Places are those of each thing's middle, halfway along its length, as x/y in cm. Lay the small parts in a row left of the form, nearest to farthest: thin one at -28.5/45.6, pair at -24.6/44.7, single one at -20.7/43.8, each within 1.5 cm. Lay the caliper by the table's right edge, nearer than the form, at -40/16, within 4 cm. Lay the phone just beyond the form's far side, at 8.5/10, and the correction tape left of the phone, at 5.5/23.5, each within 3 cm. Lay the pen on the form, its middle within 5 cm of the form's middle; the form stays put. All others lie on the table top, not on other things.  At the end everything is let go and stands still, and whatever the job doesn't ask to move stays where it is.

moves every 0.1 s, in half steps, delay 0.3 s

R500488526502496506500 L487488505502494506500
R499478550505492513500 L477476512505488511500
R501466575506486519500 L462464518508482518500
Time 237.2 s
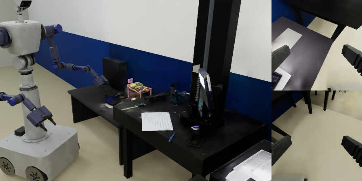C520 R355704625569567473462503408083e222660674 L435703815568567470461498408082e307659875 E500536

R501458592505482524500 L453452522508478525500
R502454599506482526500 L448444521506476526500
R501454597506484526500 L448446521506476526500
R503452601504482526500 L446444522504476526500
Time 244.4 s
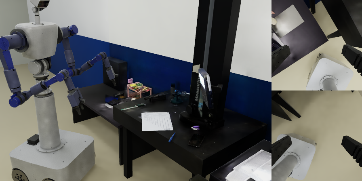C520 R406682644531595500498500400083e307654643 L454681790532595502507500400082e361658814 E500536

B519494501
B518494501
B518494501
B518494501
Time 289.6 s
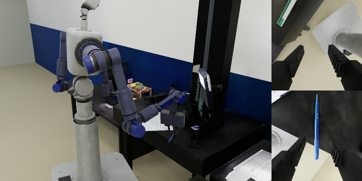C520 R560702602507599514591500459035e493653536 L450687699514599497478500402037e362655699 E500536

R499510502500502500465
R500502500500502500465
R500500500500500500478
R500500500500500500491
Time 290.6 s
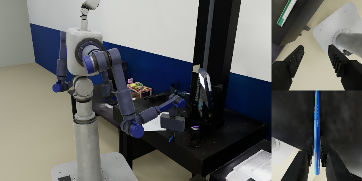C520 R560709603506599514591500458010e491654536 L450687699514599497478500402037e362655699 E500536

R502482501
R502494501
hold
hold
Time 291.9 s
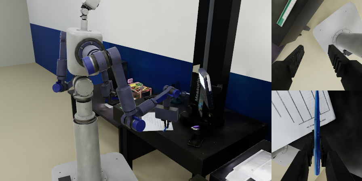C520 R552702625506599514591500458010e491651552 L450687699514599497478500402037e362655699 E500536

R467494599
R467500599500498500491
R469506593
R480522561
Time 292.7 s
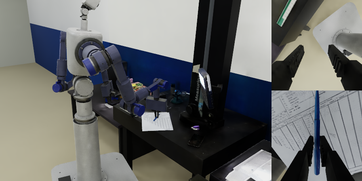C520 R540704662506599515591500459010e489641578 L450687699514599497478500402037e362655699 E500536

R500502500500498500514
R500500500500500500508
hold
hold
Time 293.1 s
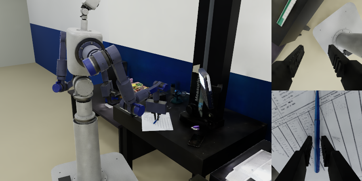C520 R540707663506599514591500459018e489641579 L450687699514599497478500402037e362655699 E500536

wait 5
R500474494
R501446487
R524448456502502501540
R549456427503502499540
R563472413503504497540
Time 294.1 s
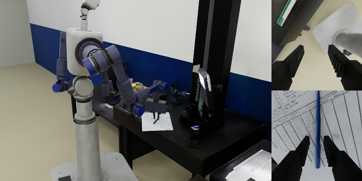C520 R539704662506599514591501459022e489642577 L450687699514599497478500402037e362655699 E500536

R569492409505504498530
R572498404505504498513
R572498404505504498500
R571498406503504497500
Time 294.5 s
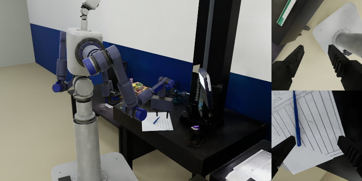C520 R550695648507598517591501458074e493645569 L449687699514599497479500402037e361655699 E500536

R574498403503504497500
R573498407505504498500
R573496405505504498500
R571496406503504497500
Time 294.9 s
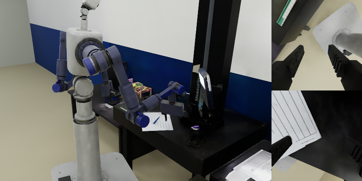C520 R565695627509597520590501456081e498648555 L449687699514599497479500402037e361655699 E500536

R572496404503506497500
R573500407505504498500
R573502407505504498500
R555514434
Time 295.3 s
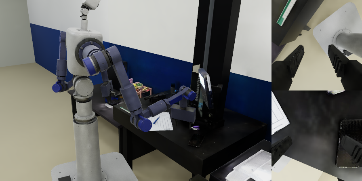C520 R581694608512596523588500453081e504648543 L449687699514599497479500402037e361655699 E500536

R540526460501502498500
R521524485
R506518500
R501510503
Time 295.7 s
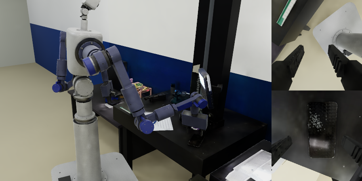C520 R594696591514596525587500451081e508646534 L449687699514599497478500402037e361655699 E500536

hold
hold
hold
R504516506
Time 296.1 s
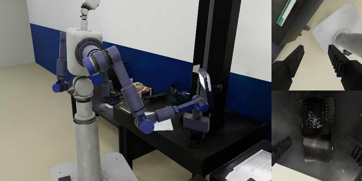C520 R596699590514596526587500451081e508646534 L450687699514599497478500402037e361655699 E500536

R508534512500498500500
R506536511
R505532509
R503524508
R502516505
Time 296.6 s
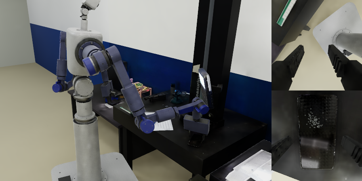C520 R597704591514596526587500451081e508646535 L450687699514599497478500402037e361655699 E500536

R501506503
hold
hold
hold
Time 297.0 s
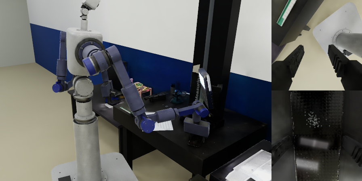C520 R597709592514596526587500451081e509646536 L450687699514599497478500402037e361655699 E500536

R500500500500500500481
R500500500500500500481
R500500500500500500490
R500500500500500500490
R500500500500500500490
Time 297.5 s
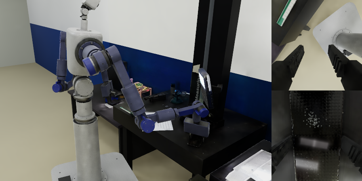C520 R597709592514596526587500451074e509646536 L450687699514599497478500402037e361655699 E500536

R500486500
R500472500
R500466500
R502466501
R502480501
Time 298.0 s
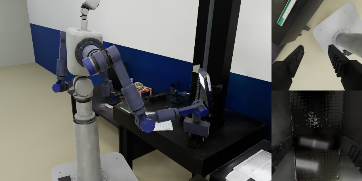C520 R597707593513596526588501452074e509646536 L450687699514599497478500402037e361655699 E500536

R502494501
hold
hold
R478498513500504500490
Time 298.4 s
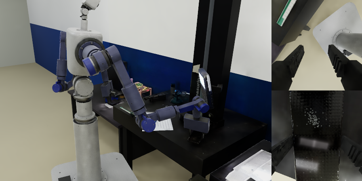C520 R597702593514596526588501452074e509645536 L450687699514599497478500402037e361655699 E500536

R456496528500510500490
R436496541501514498490
R420498549500516500490
R415504554502514501490
R421510552500514500490
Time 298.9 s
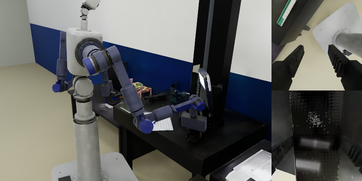C520 R592701596516596525585500447074e505648537 L450687699514599497478500402037e361655699 E500536

R448526533500510500490
R478538513
R492532503
R496522500
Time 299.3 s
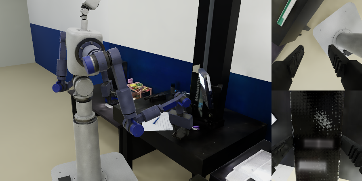C520 R575703607518596523578500438074e493653541 L450687699514599497478500402038e361655699 E500536

R500510500500500500514
R500502500500500500509
R500500500500500500505
hold
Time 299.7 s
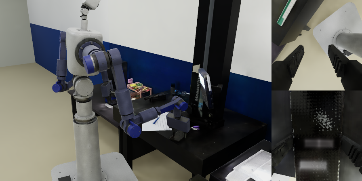C520 R573709607518596523578500437074e489654542 L449687699514599497478500402038e361655699 E500536

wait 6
R497472497
R493444491500502500500
R523438512506514500472
R554442533513526499472
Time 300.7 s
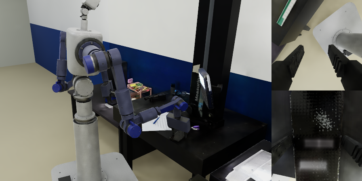C520 R573708607518596523578500437081e490654542 L449687699514599497478500402038e361655699 E500536

R575460550516530498484
R583478562518530499500
R589482564519532497500
R586488560515530495500
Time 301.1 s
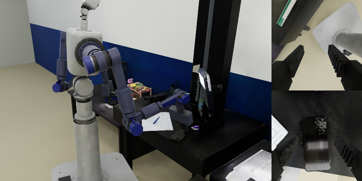C520 R580696611522594527569504427058e493652547 L450687699514599497478500402038e362655699 E500536

R560502548510520497500
R535518531505510498500
R518512514
R505502504
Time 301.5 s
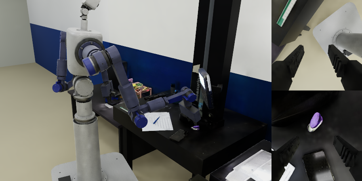C520 R596693622530590531552512416055e499646559 L450687699514599497478500402038e362655699 E500536

hold
hold
hold
hold
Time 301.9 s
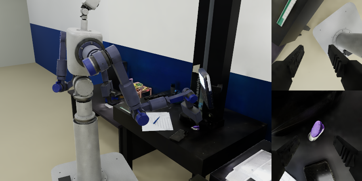C520 R601695627532589532549513414055e501644563 L450687699514599497478500402038e362655699 E500536

R506522511500504500500
R513542522500508500500
R514548523
R516546519
R513532512
R508518507
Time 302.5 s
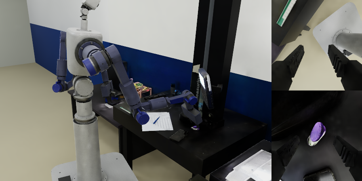C520 R603701629534589531545513412055e502643565 L450687699514599497478500402038e362655699 E500536

R503508503500502500460
R501502503500502500460
R502500501500500500473
R500498500500500500488
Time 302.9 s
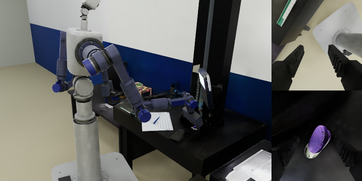C520 R605707632534589531545513412048e504641566 L450687699514599497478500402038e362655699 E500536

R500500500500500500489
R500500500500500500489
R500486500
R500472500
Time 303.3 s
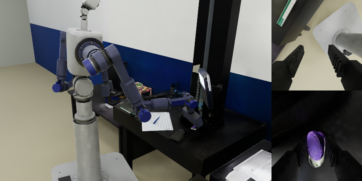C520 R606707632534589531544513411027e504641567 L450687699514599497478500402038e362655699 E500536

R500468500
R500468500
R500482500
R502496501
R502498501
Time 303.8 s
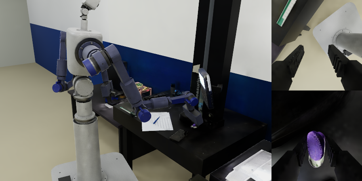C520 R605702631534589530544514411027e504641567 L450687699514599497478500402038e362655699 E500536

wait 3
R477498508500512500490
R455496514500524500490
R436500524500532500490
R425508526500540500490
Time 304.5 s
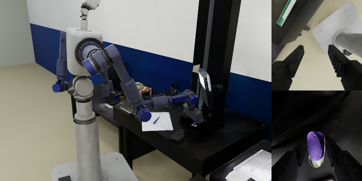C520 R605699632535589530542514410027e503641568 L450687699514599497478500402038e362655699 E500536

R446522521500524500490
R471540512499508502490
R493532501
R497520501
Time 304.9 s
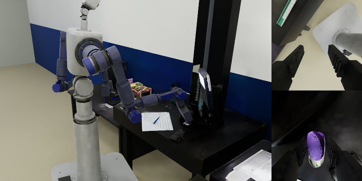C520 R593700636541589521519514403027e490644574 L450687699514599497478500402038e362655699 E500536

R500510500500500500514
R500502500500500500514
R500498500500500500508
hold
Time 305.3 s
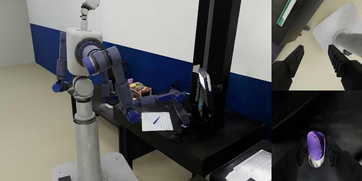C520 R591706637541589520517514402029e488644575 L450687699514599497478500402038e362655699 E500536

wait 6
R491480496
R481460492
R467442474
R457430457
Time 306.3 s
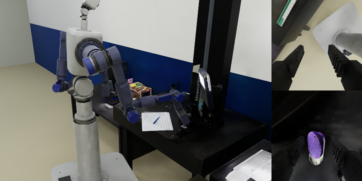C520 R590705637541589519517514402039e487645575 L450687699514599497478500402038e362655699 E500536

R456438439
R457450426
R457460415
R461466415
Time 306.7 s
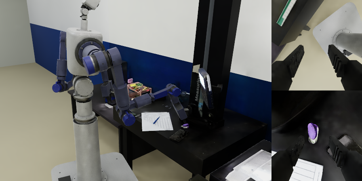C520 R583692631541589520517514402039e481648572 L449687699514599497479500402038e361655699 E500536

R469474433
R475480449
R487490473
R497500492
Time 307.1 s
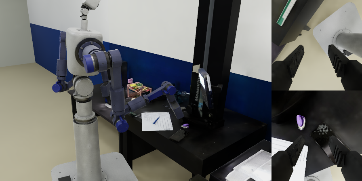C520 R575683614541589520517514402039e474653564 L449687699514599497479500402038e361655699 E500536

hold
hold
hold
hold
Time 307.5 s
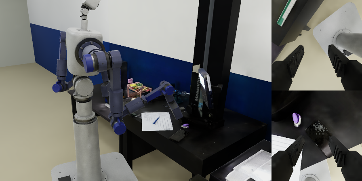C520 R572681609541589520517514402039e471655561 L450687699514599497478500402038e362655699 E500536

hold
hold
hold
hold
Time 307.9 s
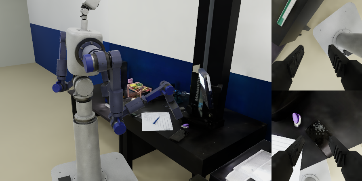C520 R572681609541589520517514402039e471655561 L450687699514599497478500402038e362655699 E500536

hold
hold
hold
hold
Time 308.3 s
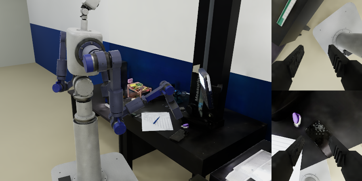C520 R572681609541589520517514402039e471655561 L450687699514599497478500402038e362655699 E500536

done
